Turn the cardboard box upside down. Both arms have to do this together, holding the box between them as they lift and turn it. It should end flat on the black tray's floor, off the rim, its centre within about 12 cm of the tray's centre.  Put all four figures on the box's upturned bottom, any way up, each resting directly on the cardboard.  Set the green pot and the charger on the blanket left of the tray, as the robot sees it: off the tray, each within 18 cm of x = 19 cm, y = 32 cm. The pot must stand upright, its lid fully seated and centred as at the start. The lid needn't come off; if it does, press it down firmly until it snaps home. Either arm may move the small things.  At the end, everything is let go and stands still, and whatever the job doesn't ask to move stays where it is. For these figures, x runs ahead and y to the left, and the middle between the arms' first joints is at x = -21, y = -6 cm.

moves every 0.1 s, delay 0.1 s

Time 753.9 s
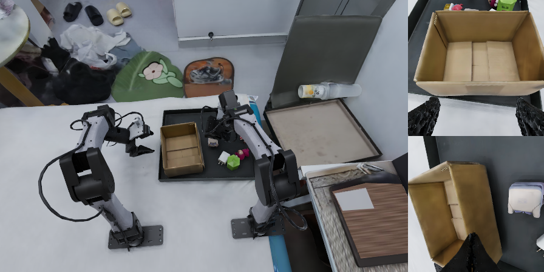C561 R496710369445582516582557489002 L444709361576564509512499401079

R501503500 L501498499
R501503500 L500498499
R501503500 L500498499
R501508499 L500503499
R500512499 L500508498
R499521498 L496518497500500500500
R497526498501499500500 L493527496502499500500
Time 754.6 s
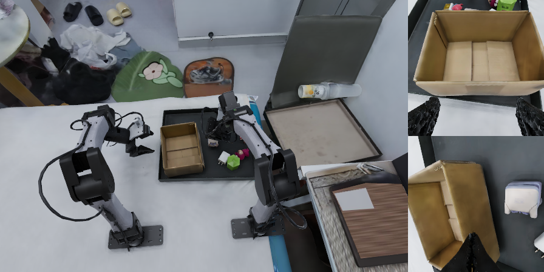C561 R496712368446583516582556488002 L444709361576564509512499401079

R495531499 L494536497501498500500
R494533502 L495539501502498501500
R491528504503500501500 L507524506506499498500
R490523506504500501500 L516509509510500495500
R489513507504501501500 L514511508506500498500
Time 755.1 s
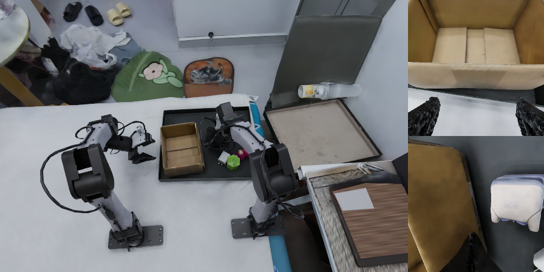C561 R495725365447584512583554488002 L443721358577564508513496401079

R489506507504501501500 L512518506502501501500
R489502506503501501500 L511515504
R489502503 L511514503
R486500500501500503500 L513507501500499499500
R483498499500499505500 L515502501501500497500
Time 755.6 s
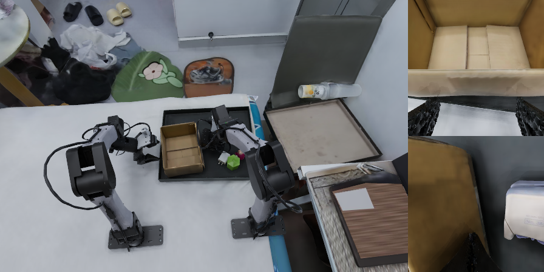C561 R491729366446583515583555491002 L447726360577564508512498401079

R482495498500498507500 L515498500501500495500
R482493497500497508500 L515495501502501494500
R480490496500495509500 L515493500502501493500
R478489495501494510500 L517493499502501492500
R476488495501494511500 L518491499502501491500
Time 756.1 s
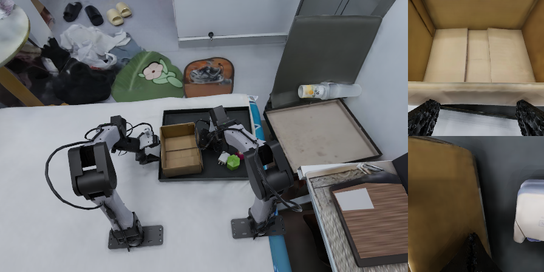C561 R489729366446583515582556491002 L449726360576564508512497401079

R473486494501493512500 L520490499502502490500
R471485493501492513500 L521489499502502490500
R469483492501491514500 L523488499502502489500
R468483492501491514500 L523488499502502489500
R469483492501491514500 L523488499502502489500
R469483492501491514500 L523488498502502489500
R469483492501491514500 L522488499502502489500
R469484492501491514500 L522488499502502489500
R469484492501491514500 L523488499502502489500
R469483492501491514500 L523488499502502489500
R469483492501491514500 L522488499502502489500
R469483492501491514500 L522488499502502489500
R470465490500492514500 L522469497502502487500
R471447488500492515500 L522450496502502486500
R471436487499493517500 L522439495501500483500
R472428487499494521500 L521430495502499481500
R473427487498496526500 L521430495495496479500
R474429486496497530500 L520433495488493477500
R473435488495498533500 L520436495483490478500
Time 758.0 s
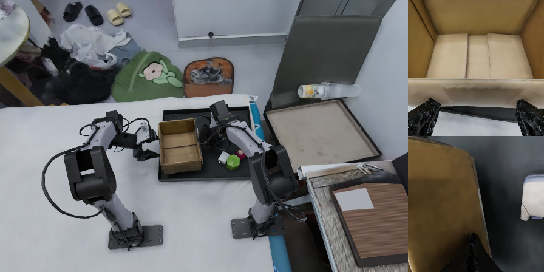C561 R489721366444582514581558488002 L449716359579561507513495401079

R472439489495497534500 L518441493482489479500
R471445489497495532500 L517451494485490482500
R472445489497495533500 L516453494485489483500
R473444488496495534500 L515453493483487484500
R473447489495494534500 L515455493483487484500
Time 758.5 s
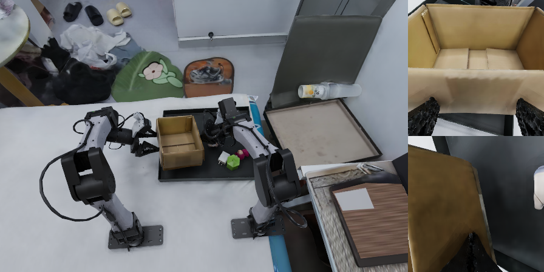C561 R489713366430570514565571473002 L450703358585552506524471407079

R474450490495494532500 L515458493485487485500
R475454490495493530500 L515464493486488486500
R476458490497492526500 L514469493489491487500
R477458490496492527500 L514473496489490487500
R477458491494492529500 L513477498489488486500
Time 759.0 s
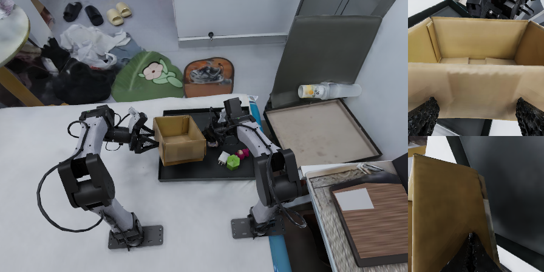C561 R488709367419558513549578461002 L450696358587547511535454418079

R478461490496491526500 L513480498492491488500
R478464488499489522500 L513483499497494490500
R478466486501488519500 L512484500501498491500
R479468485502488517500 L512486499502499492500
R479469484502487517500 L512486499504500492500
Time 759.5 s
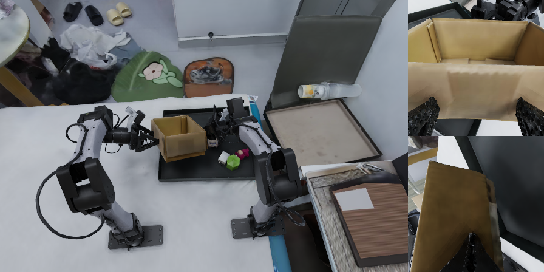C561 R488707369415550514540580455002 L451694358588544515541443428079

R479470483502487516500 L512487498504501493500
R479470483502487516500 L512487498505501493500
R479470483502487516500 L512487498505501493500
R479468484499487520500 L513484498499496491500
R479466486496488523500 L513481498493492488500
R479461489496487525500 L514480498489488486500
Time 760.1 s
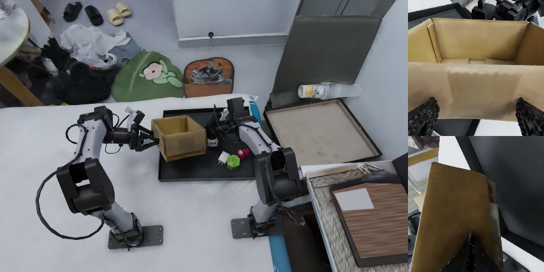C561 R487706370414549514538580454002 L451694357589544516542440432079

R479457492497487525500 L514480500487486485500
R480460489495486522500 L514482502486485484500
R481463486494486520500 L513483505486485483500
R482463487496486518500 L513485507487486482500
R483463486498486517500 L513486508487487482500
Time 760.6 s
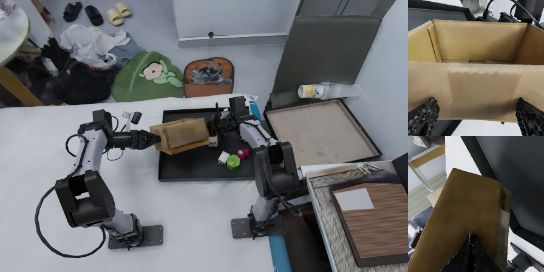C561 R487706372410541512529579447002 L452693356588540524547424455079

R483463486499486516500 L512486510488487482500
R483463485499486516500 L512486510488488483500
R483464485500486515500 L512486510488488484500
R483464485500486515500 L513487511488488485500
R483465485501486515500 L513487510488488486500
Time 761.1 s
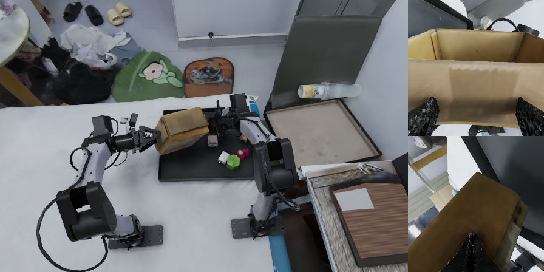C561 R488705375409540511527578444002 L453693358589531535538409485078

R484465486501487515500 L514487509488489487500
R483463488505487515500 L514487510488489488500
R482461490508487515500 L514487510488489488500
R483461487508488515500 L514487509488489488500
R483460483507488515500 L514487509487489489500
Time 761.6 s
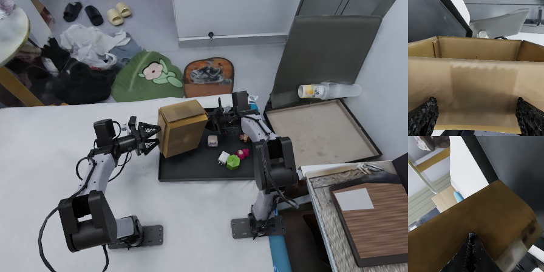C561 R489704378409539514526579445002 L454693361586526545520404518078

R483461482505489514500 L513487509486490490500
R483463480504490513500 L513488510484490491500
R483464478504491512500 L512490510483491491500
R483464478504492512500 L513491511481491492500
R483459477505491509500 L513489512481493493500
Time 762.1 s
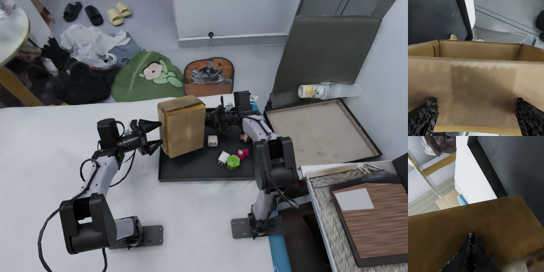C561 R491704381410539519523580445002 L456693364582528549503411546078

R483455476506491507500 L513488514480494494500
R482457475509489503500 L513492514479496495500
R481460474510488501500 L514496513477497495500
R480465474512485497500 L515501510476499496500
R478470474514484495500 L516504508475501497500
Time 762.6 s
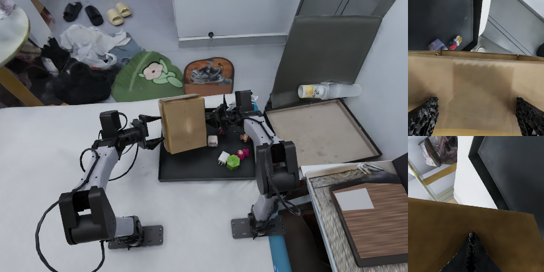C561 R493703383414545526526580447002 L456694369579539547492430571078

R476480475514482492500 L517508505475502498500
R474489475513480491500 L518511503474503498500
R472492475513479490500 L519514500475505499500
R471494476513478490500 L521515499475506500500
R470499477511477490500 L523517497476507501500
